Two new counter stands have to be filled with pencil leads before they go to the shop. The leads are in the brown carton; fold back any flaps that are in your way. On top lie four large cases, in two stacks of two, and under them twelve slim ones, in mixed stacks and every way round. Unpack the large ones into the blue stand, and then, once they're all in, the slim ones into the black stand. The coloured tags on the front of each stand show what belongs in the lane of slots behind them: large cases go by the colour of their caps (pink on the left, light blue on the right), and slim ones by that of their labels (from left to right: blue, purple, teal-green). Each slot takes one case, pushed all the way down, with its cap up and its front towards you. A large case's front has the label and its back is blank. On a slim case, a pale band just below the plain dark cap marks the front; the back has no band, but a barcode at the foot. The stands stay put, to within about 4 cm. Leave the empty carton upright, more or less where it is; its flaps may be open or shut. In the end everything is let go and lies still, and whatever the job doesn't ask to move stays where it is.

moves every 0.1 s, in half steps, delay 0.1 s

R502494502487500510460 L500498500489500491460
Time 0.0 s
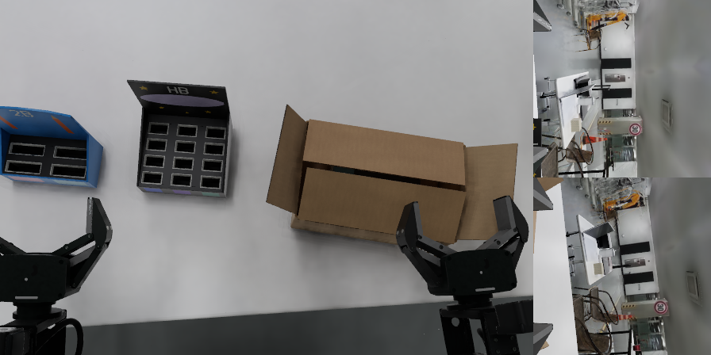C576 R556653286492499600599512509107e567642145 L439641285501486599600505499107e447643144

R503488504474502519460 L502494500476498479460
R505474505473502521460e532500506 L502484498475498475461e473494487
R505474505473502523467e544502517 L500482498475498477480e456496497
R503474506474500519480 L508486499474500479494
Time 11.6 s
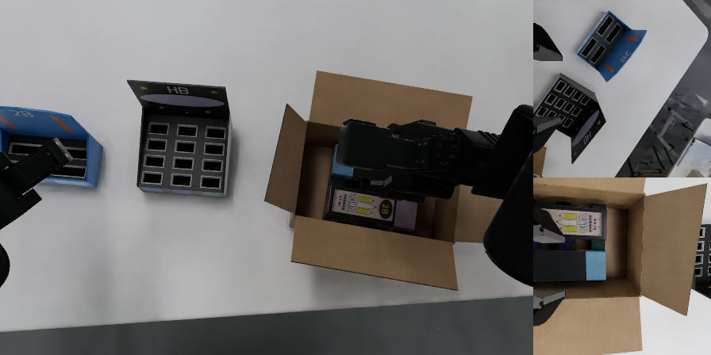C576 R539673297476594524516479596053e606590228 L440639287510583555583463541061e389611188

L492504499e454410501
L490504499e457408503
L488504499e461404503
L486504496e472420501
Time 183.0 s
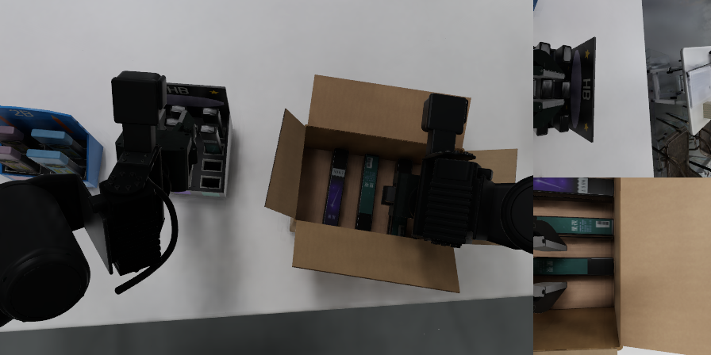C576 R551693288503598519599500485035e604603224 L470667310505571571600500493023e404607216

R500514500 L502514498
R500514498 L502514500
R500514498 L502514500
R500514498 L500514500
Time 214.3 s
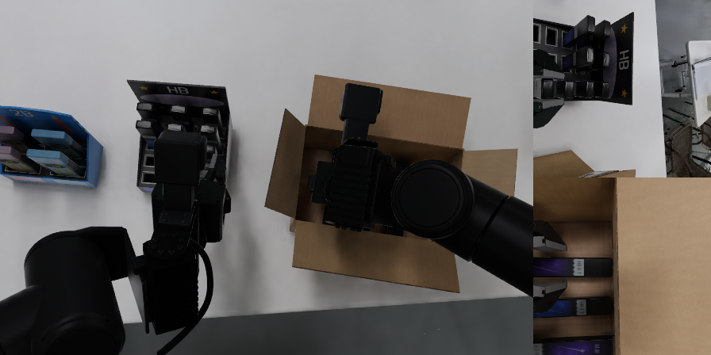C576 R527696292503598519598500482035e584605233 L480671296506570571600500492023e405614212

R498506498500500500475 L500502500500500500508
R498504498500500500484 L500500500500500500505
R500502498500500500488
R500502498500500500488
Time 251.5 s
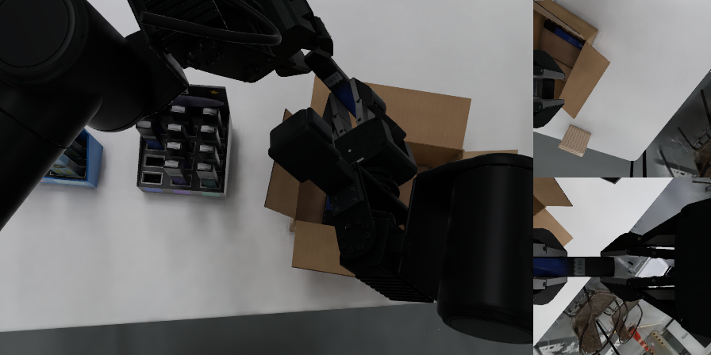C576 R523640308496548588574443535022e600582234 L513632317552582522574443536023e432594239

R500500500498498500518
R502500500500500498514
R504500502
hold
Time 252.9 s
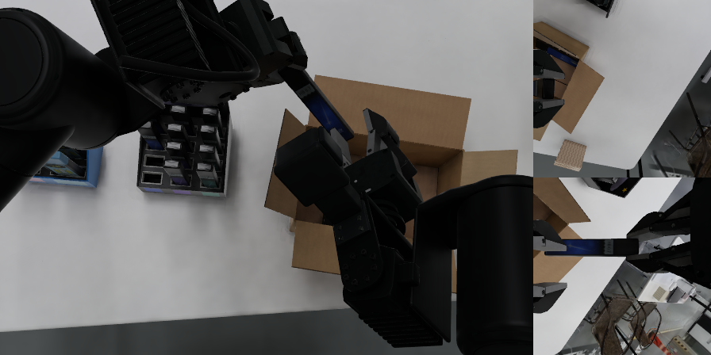C576 R525639297501558581581452534035e602582233 L504632312543585530581449527023e422595235

R500516500487516509500 L458498477514506516490
R498514500487516510500 L463498475512506514490
R500524496480520514500 L445498469518508520490
R500514500487514509500 L456498477514504516490
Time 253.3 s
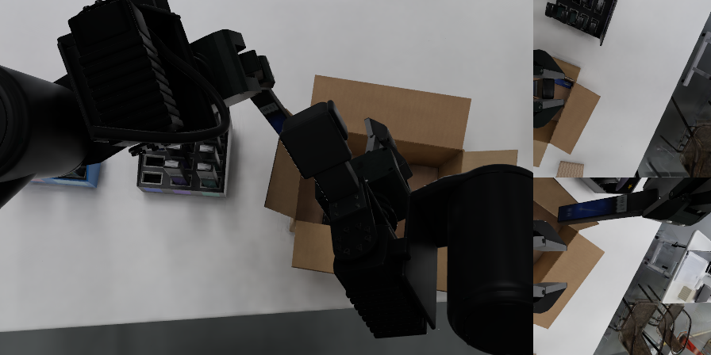C576 R525644296506569572589463528035e600584233 L493632307533586539589458518023e412595230

R500516498485514508500 L463500475514506514490
R500522496480520514500 L447502470520508520490
R502514500487516510500 L458502477512506514490
R500516500487516509500 L463504473512506514490
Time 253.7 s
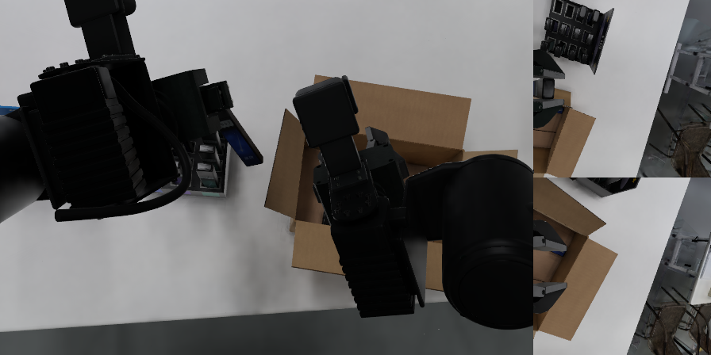C576 R526647296509577563593472522035e598585234 L484632302526585546594466510023e404594224

R500522498480520512500 L445506469520508520490
R500516498485514508500e493492505 L459506473512506516490
R502514500487516509500e493490505 L463508473512506514490
R502520498482520512500 L447508470520508520490
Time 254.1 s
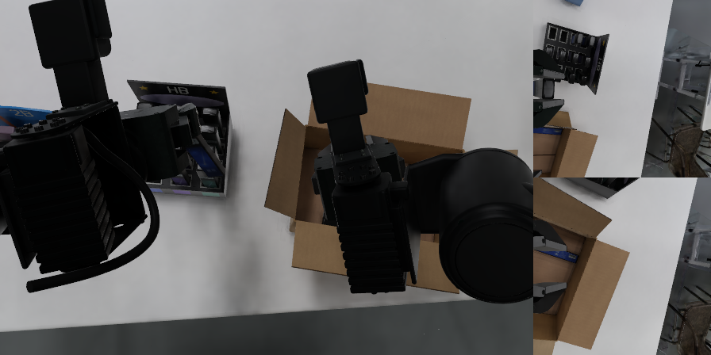C576 R526651294510585552597481513035e597586234 L475633297517581556597477503023e396593217

R502516500487514509500 L459510473512506516490
R500516498485514508500 L463508473512506514490
R498522496480520514500 L447508470520508518490
R500516500487516510500 L461510473512506516490
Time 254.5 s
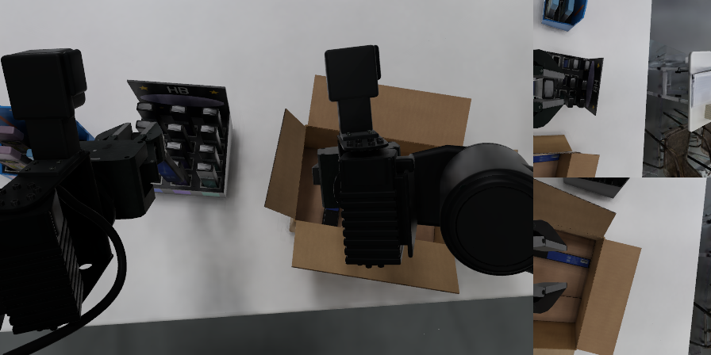C576 R526655294509592539599490503035e596586235 L464634292510575565599490497023e390591209

R500518498485516510500e493492505 L470524478509506513490
R498524496478522514500e491492507 L462534481514506514490
R506528501481520510500 L471558487507502509490
R504532500485514508500 L493568495
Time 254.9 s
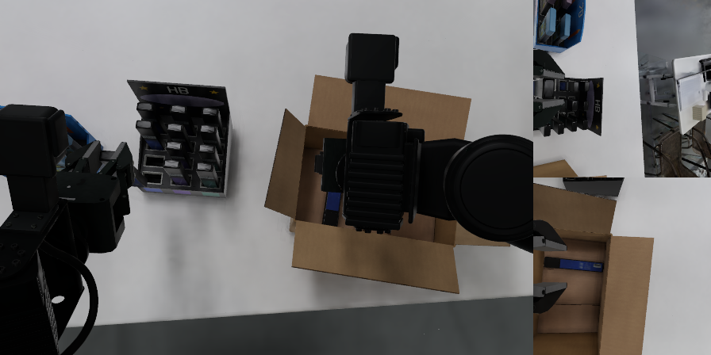C576 R526660293505597525600497490035e595587236 L458641289505571571600499493023e386591203

R502532498489512507500 L500564504500500502490
R498518498494508503500 L500536502
R496522500 L500530500
R498528500 L501530506
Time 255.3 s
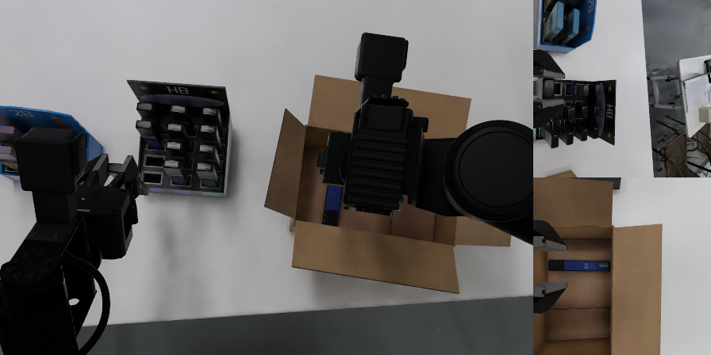C576 R527665293503598520599500485035e593589236 L457650290505570571600500493023e386595202

R500532498 L502534504
R500528498 L502526504
R500522500 L500522502
R500520500498502502500e496498503 L502518502
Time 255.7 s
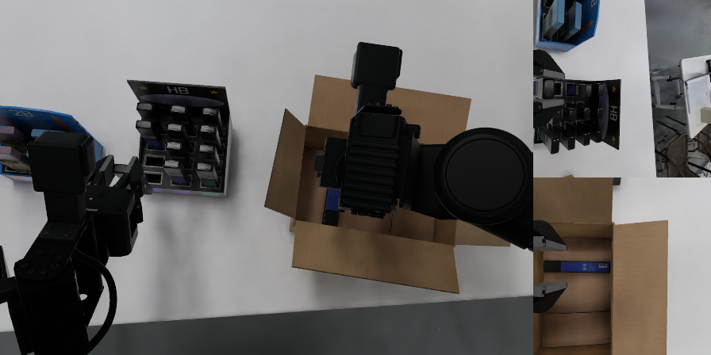C576 R527670293503598520599500485035e592591236 L457656291505571571600500493023e387597202

R500518498 L502516502
R502514502 L502514502
R500514502 L500514502
R500514500 L502512502
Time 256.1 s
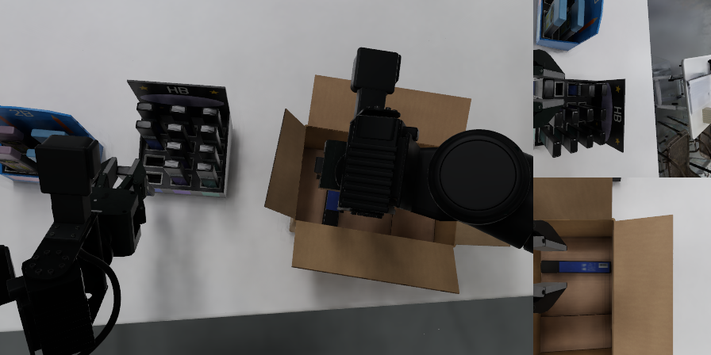C576 R527673293503598519599500484035e591591236 L457659291505571571600500493023e388598202

R500508498 L502508502
hold
hold
hold
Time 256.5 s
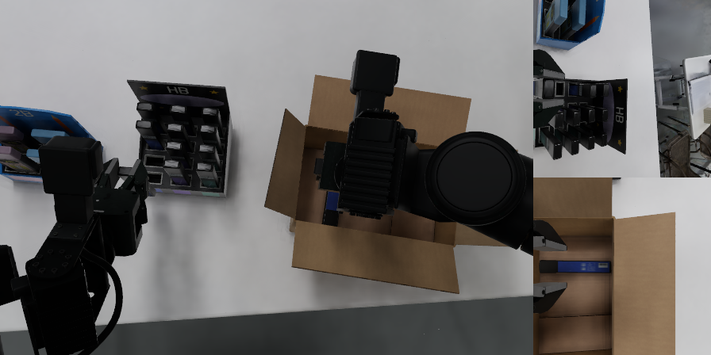C576 R527674292503598519599500484035e591592236 L457660291505571571600500493023e388598203

R500508500 L501500506
R500514500 L501500512
R500516500 L500498514
R500514500 L500498514
R500514502 L502498514
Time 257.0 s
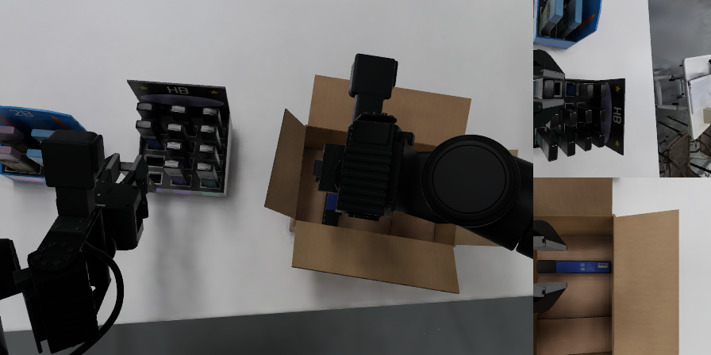C576 R527677292503598519599500484035e590592236 L458660293505571571600500493023e389599204

R500514502 L503498512
R500516500 L502498514
R500516500 L500498514
R502516500 L500496514
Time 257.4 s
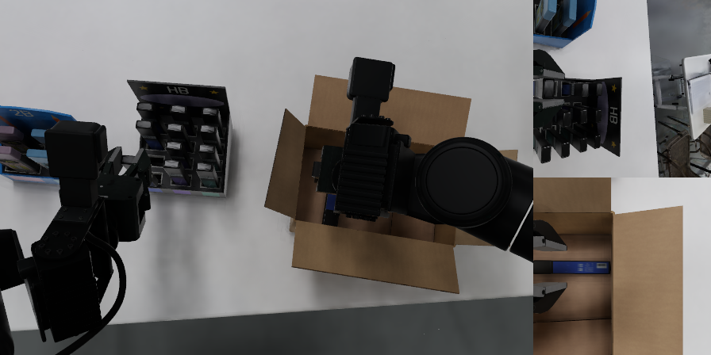C576 R527680293503598519599500484035e589594236 L458661296505571570600500493023e390599205

R500516500 L500496514
R500516500 L502496516
R500514500 L502496514
R502514500 L502496514
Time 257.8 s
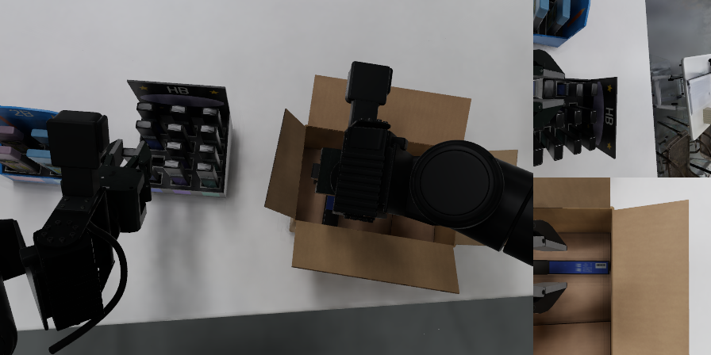C576 R527682293503598519599500484035e588595236 L458661298505571570600500493023e391600206

R500516500 L500496514
R500516500 L500496514
R500516500 L500498514
R500516500 L502498516
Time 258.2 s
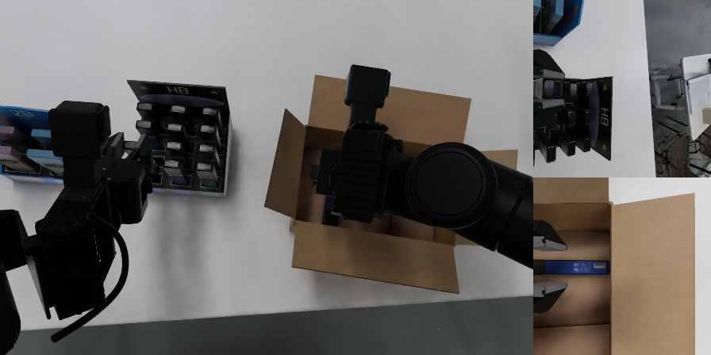C576 R527685293503598519599500484035e587596236 L458661300505571570600500493023e392600208

R500514498 L500498514
R500514498 L501500512
R500516500 L501502512
R500516500 L501504510
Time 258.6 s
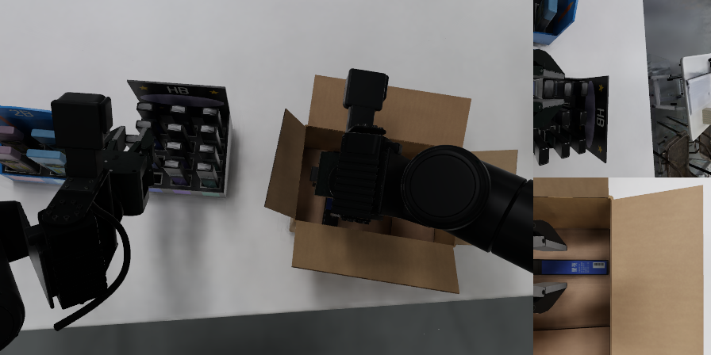C576 R527688294503598519599500484035e586597236 L459662303505571570600500493023e393600209

R500516500 L499506508
R500516500 L500510504
R500516500 L500510502
R500516500 L502512500
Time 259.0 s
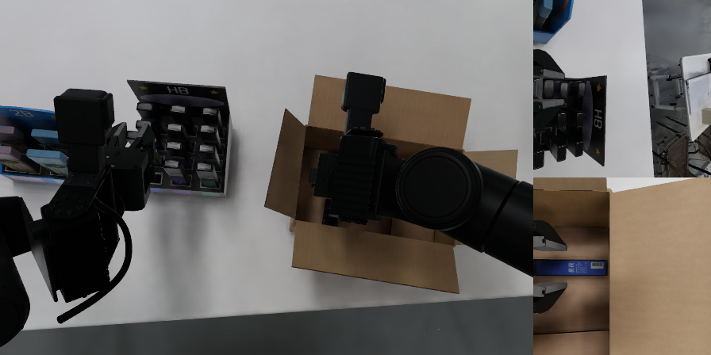C576 R527691294503598519599500484035e585598236 L458663304505571571600500493023e394601210

R500516500 L502512500
R500514498 L500514500
R502514498 L500514500
R502516498e495516495 L500512500
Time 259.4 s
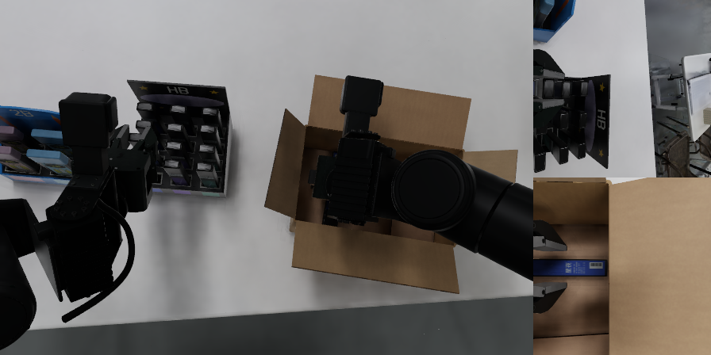C576 R527694294503598519599500484035e584600235 L458666304505571571600500493023e395602210

R500516498e493516495 L500512500
R496514498 L500512500
R498512502 L500514500
R500514500 L500512500
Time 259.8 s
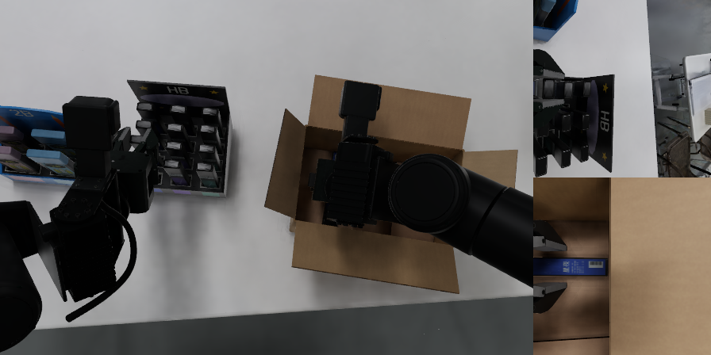C576 R527696294503598519599500484035e583602235 L459668304505571571600500493023e395603209

R500516498 L500512500
R500516498 L500512500
R500514500 L500514498
R500508500500500500475 L500508500498500500514
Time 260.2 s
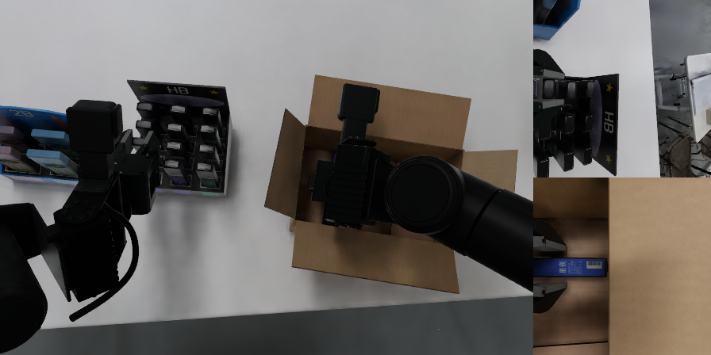C576 R527699294503598519599500484035e581603235 L458671304505571571600500493023e396604210

R500504498500500500475 L502502500498500500508
R500502498500500500484 L502498502500500500505
R500502500500500500488
R500502500500500500488
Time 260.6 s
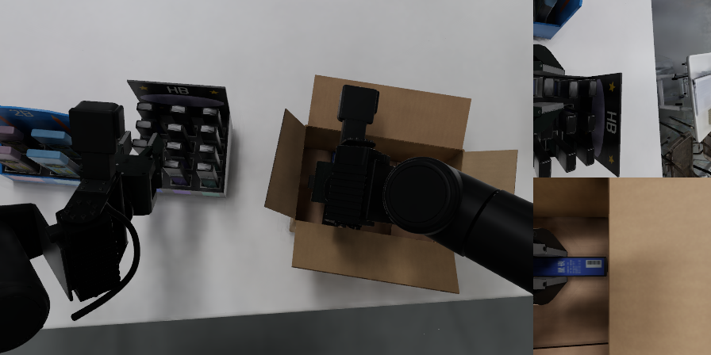C576 R527700294503598519599500484022e582602235 L459671304505571570600500493030e395603209

R500502498500500500488
hold
R500500500 L500500500
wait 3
R500468500 L499464488
R500438500 L499428476
R497402510 L501406472504502500500
R497384510 L504406466506504503500
R497394510 L512438469511508507512
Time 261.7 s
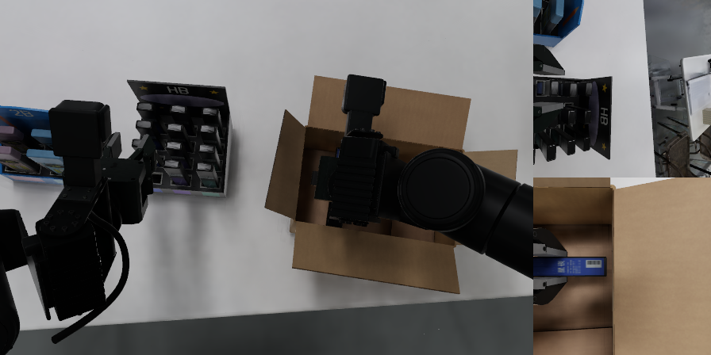C576 R527684293504598518599499484022e587598235 L459656297504571571600502493030e391599207

R497410510e524478499 L517468476515510510512
R497418508e520482498 L520488470513510510508
R495446505 L511496479507506507500
R496446503502498504490 L515500478509508509500
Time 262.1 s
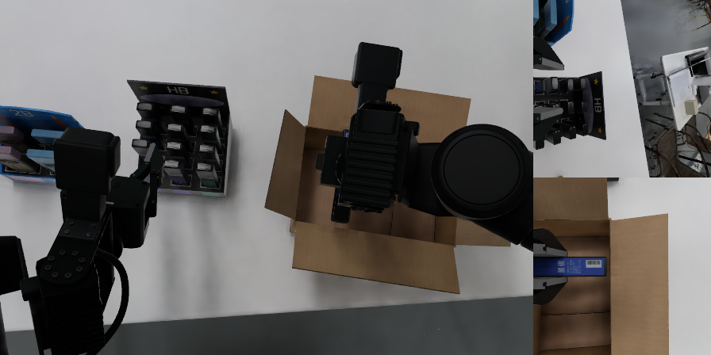C576 R527670294503598519599500484022e592592235 L462650294504564577599509487041e389598205

R494432499 L519496474518512514500
R493428505502500504490 L522502468515512512500
R480446502498496516490 L524502465516514514500
R468460494493494527490 L529496463524516519500
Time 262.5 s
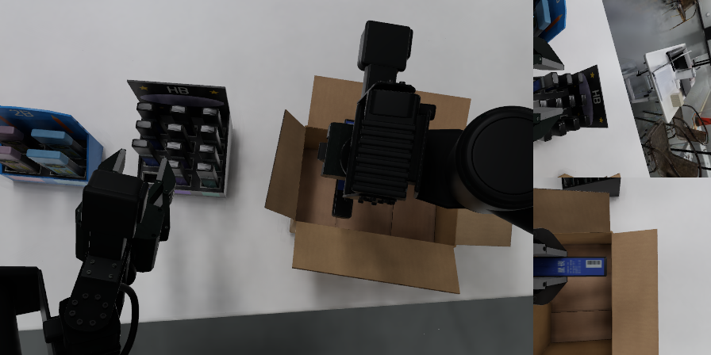C576 R524659293497599517599506485022e594589235 L466648290505552586596522481041e389599203

R461472491492494533490 L533502456524518521500
R461480491492494535490 L537502456524518521500
R461486487490492535490 L537500456524518521500
R461486489490492535490 L535500456524520521500
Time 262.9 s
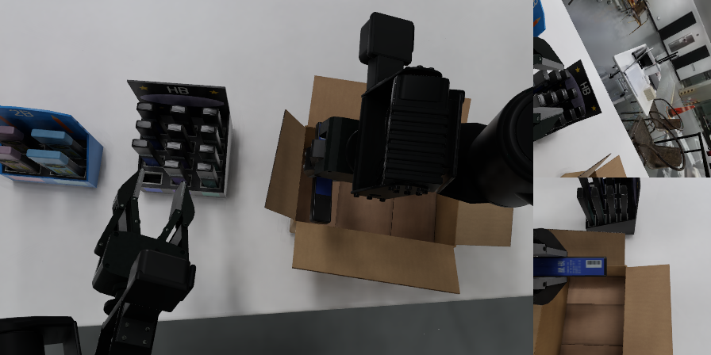C576 R515655289471595509595530490022e596590234 L472647282509534594588541477041e390602202

R461486491488494535490 L535500456524520521500
R461486489488494535490 L535502456524518521500
R457486489490492535490 L535500456524518519500
R457486489490492535490 L533500456524518519500
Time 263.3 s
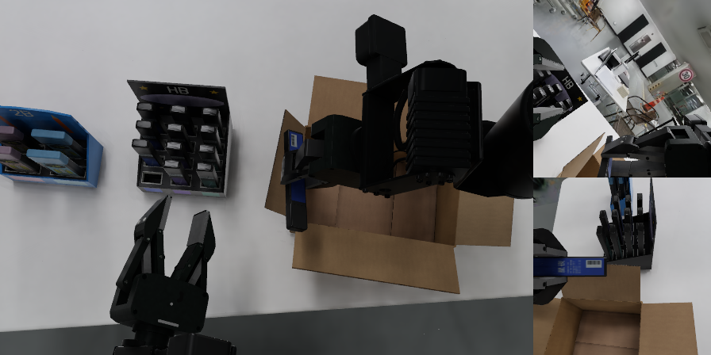C576 R506652287447585499584553492022e595593233 L479645275518516597577559476041e391605202

R457484489490494535490e480534498 L533500458524518521500
R457486487490494537490e474538497 L535500458524518521500
R459488487488494535490 L531498461522516519500
R469490492491494527490 L526500469518512516500e506514497
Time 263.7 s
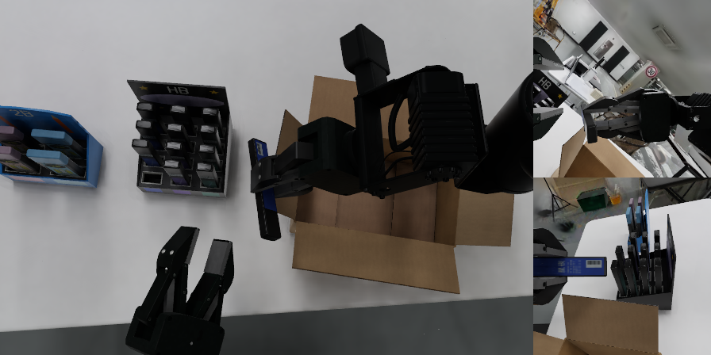C576 R498650283427568489569572491022e591598233 L486643267528501596564574480041e393608202

R472488495493496521490 L521500474514510514500e505512495
R484494498497498512490 L512506483505506507500
R488494499497498510490 L510504487505506507500
R486492498497498512490 L512500487509506507500
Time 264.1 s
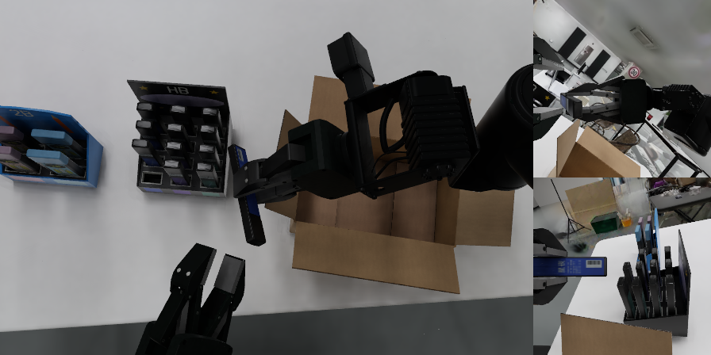C576 R493649282420558485560579489022e587601234 L489643263533495594558580484041e394609202

R484492498499498512490 L510502487507506507500
R486492496499498512490 L510502487507506507500
R486492496497498512490e478514499 L510502487507506507500
R486492498497498512490e476514501 L510504487507506507500
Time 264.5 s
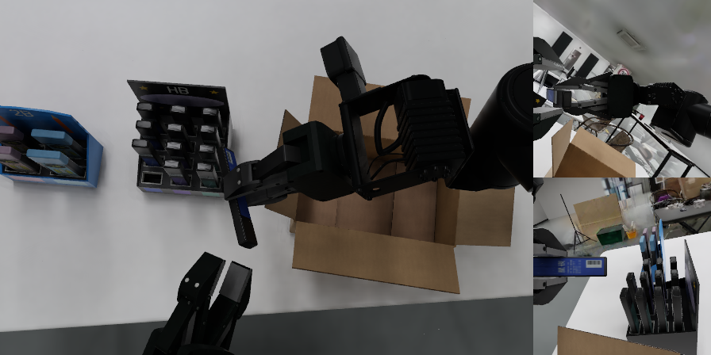C576 R491648281416551482554584488022e584602234 L491642261538490592554583487041e395610203

R488492499497498508490 L507504493503504506500
R496494502 L502504496
R500494502
R500494502
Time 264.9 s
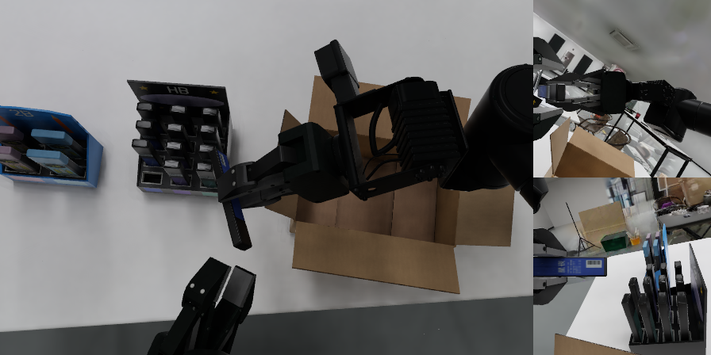C576 R489648281415549481551585487022e582604234 L492642260539490591551585488041e395610203

R500494502
R500494502
R500496502
hold
hold
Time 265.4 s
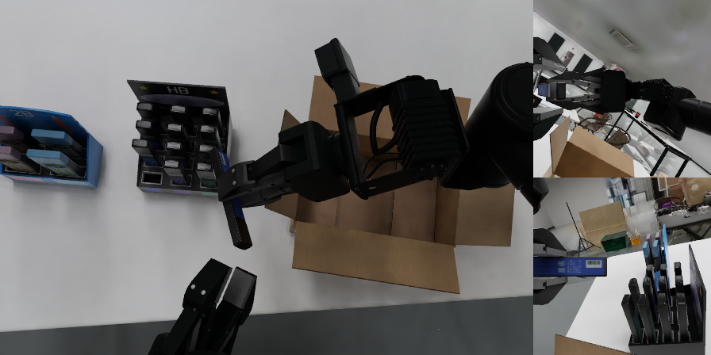C576 R489647281415548481551585488022e582604234 L492642260540490591551585487041e395610204

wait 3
L506500515
L513500530
L516496538
L516496538500498498500
L511498525500498498468
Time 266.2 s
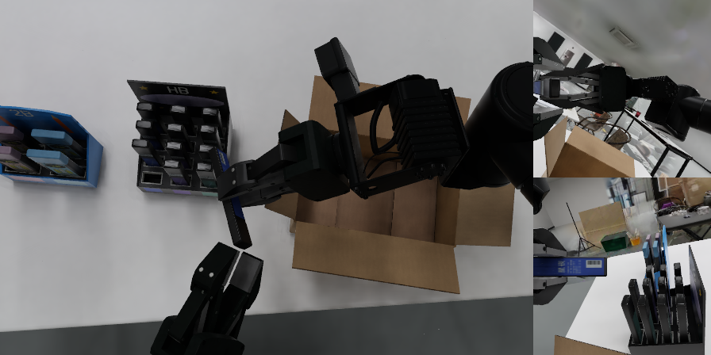C576 R489647281415548481551585488022e582604234 L494643266539491591551585487041e397610206

L505498511500500498468
L502500502500500498478
L500500502500500500488
L500500502500500500488
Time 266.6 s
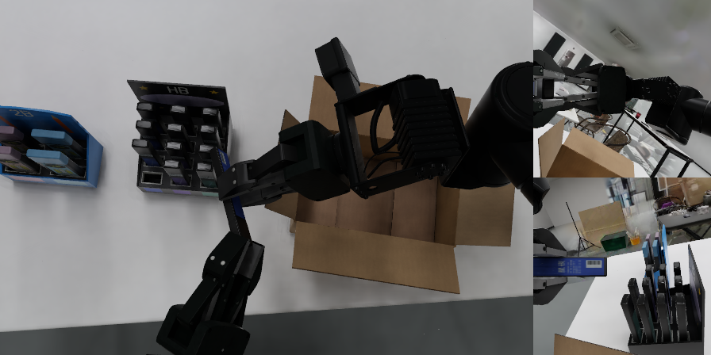C576 R489647281415549481551585488022e582603234 L495642267539490591552585487023e398610207

L500500502500500500488
R498498500500500502518
R500498500500500502518
R500500500500500500514
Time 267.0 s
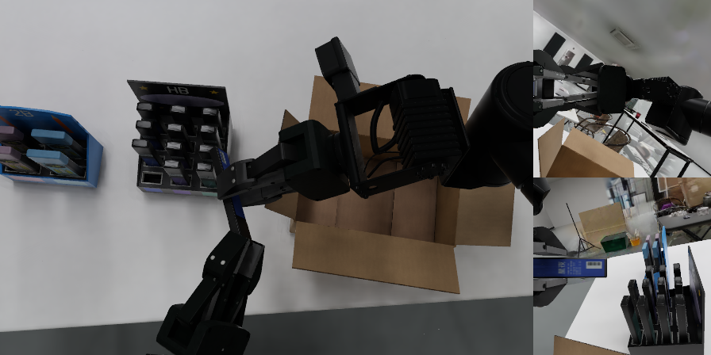C576 R489647281414548481550586488036e582604234 L495643267539490591551585487023e398610207

R502504500
hold
hold
hold
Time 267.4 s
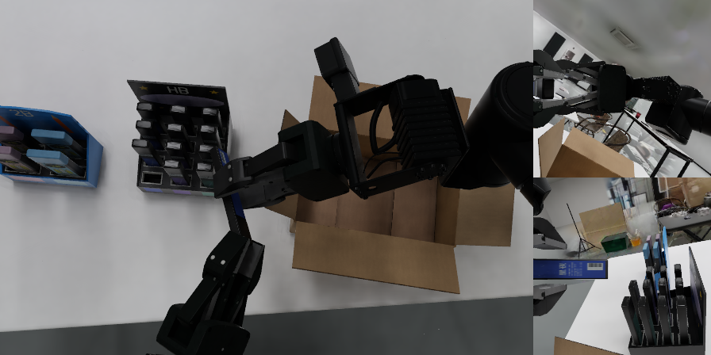C576 R489647281414548481550585488039e583603234 L495643267539490591551585487023e398610207

R527486507
R551472512
R564466518
R556480517505502491500 L485496506489492491490
R546494518508504483500 L468494512476486481490
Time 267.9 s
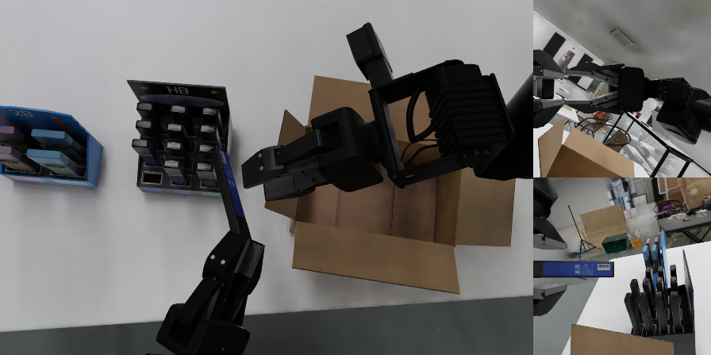C576 R500642284415550482553584488039e587600234 L494643268537493593554583485023e397610206

R539496513508504483500 L464488512475484477490
R539496513508504483500 L464488512474482479490
R539498515508506481500 L464488512474482479490
R539496515508506481500 L464484514474484479490
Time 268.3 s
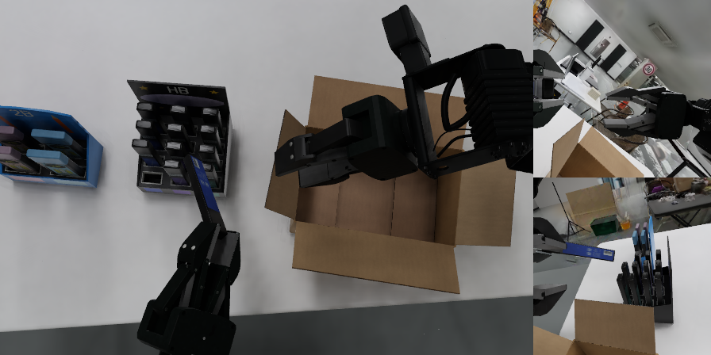C576 R508642287422562489563577490039e594596232 L486642271525508597568569477023e394608202

R539496513508504483500 L464486514474484479490
R539496515508504483500 L464484514477482477490
R541496515508504481500 L464486514474482479490
R541496515508504481500e519496490 L464488514474484479490
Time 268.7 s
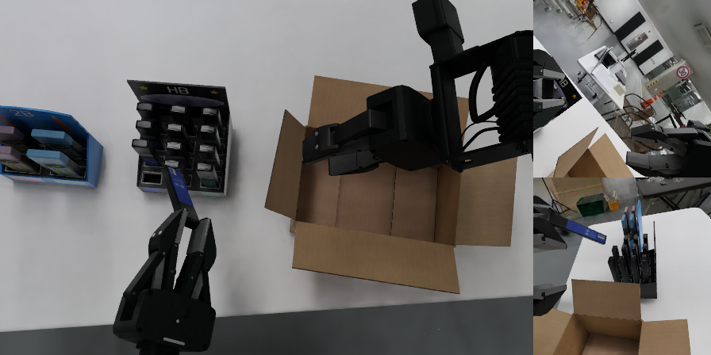C576 R517641290431572495572569492039e600593231 L478641273515526595581552473023e390605200

R538496517508506481500e517498490 L464484516476482479490
R537496514508506485500 L464486516476482479490
R539496515508504483500 L464482516476484479490
R540494517510504481500 L462484516476484481490
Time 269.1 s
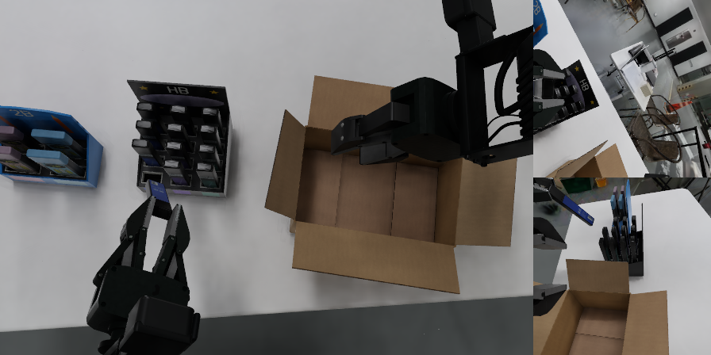C576 R525641293442581502581558493039e603592229 L470640276508543590591533476023e387600199

R538496517510504481500 L464484516476482479490
R539498515508506483500 L464486518476482479490
R539496515508506483500 L462486518476484481490
R541496515508504481500 L462486518476484481490
